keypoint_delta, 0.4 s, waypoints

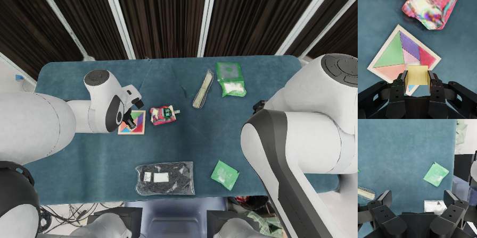R 232 550 160, -1 100 0, 0 0 -100, 85. L -207 779 282, 5 100 -5, 61 -7 -79, 31. Camera 851, 1 93 36, 100 -1 0

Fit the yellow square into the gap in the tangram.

L488517494486502525522498474
